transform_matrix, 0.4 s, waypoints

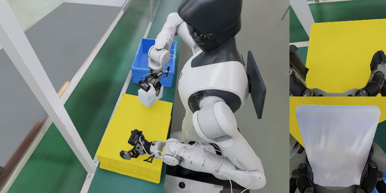R 282 -90 268, 12 20 -97, 85 -52 0, 95. L 353 246 215, 95 -13 -27, -14 -99 1, 120. Camera 176 645 1042, 13 -66 -74, -98 -19 0
right matrix: 0.507 0.853 0.125 0.282 0.829 -0.522 0.201 -0.090 0.237 0.001 -0.972 0.268; gripper: 0.095
left matrix: 0.272 -0.137 0.952 0.353 -0.028 -0.990 -0.135 0.246 0.962 0.010 -0.274 0.215; gripper: 0.120

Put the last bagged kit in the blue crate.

right matrix: 0.679 0.716 0.161 0.378 0.696 -0.698 0.171 -0.215 0.235 -0.004 -0.972 0.268; gripper: 0.055
